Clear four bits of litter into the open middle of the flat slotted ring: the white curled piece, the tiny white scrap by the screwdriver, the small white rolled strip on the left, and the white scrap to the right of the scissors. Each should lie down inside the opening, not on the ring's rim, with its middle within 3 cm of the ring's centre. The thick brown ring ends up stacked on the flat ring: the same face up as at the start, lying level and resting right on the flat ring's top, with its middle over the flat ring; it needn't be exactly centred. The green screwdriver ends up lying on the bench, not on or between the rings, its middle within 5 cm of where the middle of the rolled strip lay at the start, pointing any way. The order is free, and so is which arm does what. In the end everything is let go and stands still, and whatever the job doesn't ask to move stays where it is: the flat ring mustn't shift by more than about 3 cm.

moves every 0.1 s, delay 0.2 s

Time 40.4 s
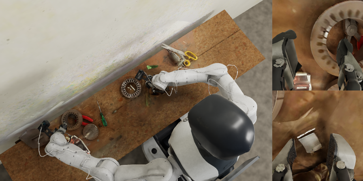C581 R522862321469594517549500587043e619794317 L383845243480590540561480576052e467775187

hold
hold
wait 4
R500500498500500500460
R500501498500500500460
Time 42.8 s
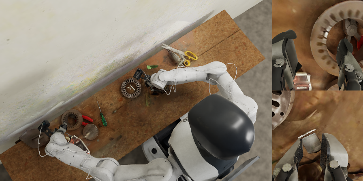C581 R519853321469594517548500588024e615791319 L383845243480590540561480576052e467775187

R443491471504492510490
R451505473503493508490
R462512478503493507490
R478520489502496504490
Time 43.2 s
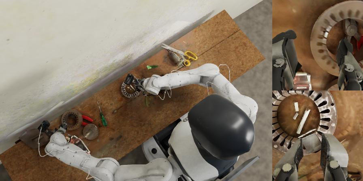C581 R499847311456588518538501592024e605790315 L383845243480590540561480576052e467775187

R488523494501498502490
R495518498
R498512499e500509492
R498504501e501506495
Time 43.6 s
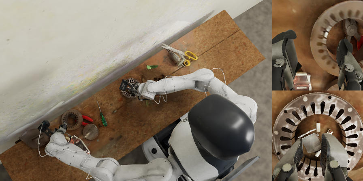C581 R491855307450585517533501594024e600794309 L383845243480590540561480576052e467775187

hold
R498497501
R497497501
R497497501
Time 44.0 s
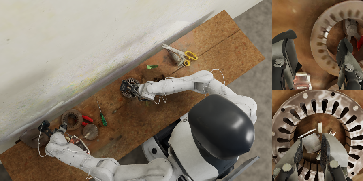C581 R491857306450585517533500594024e600796307 L383845243480590540561480576052e467775187

R498497501
R498497501
R498497501
R498497501
R498497501
R498497501
R498498500
R499498500
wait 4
R500500501500500501514 L500504501
R500500501500500501512 L501509502498500500500
R500501500500500500510 L503518504497500499500
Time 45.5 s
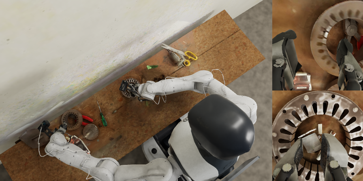C581 R491857306450585517533500594024e600796307 L383845243480589540561480576052e467775188

L504524506497500499500
R500493500 L504525504
R501486500 L504523503
R504471502 L503516500500500500495
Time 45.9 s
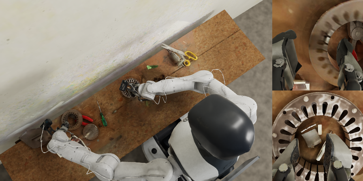C581 R491856306449585517533501594034e600796308 L384852244480591537561482577052e467775193

R509462505501501501500 L503511500500500500495
R527465513501504502500 L501505500500500500460
R544475519501506502500 L501503500500500500460
R559486524502507502500 L500500500500500500464
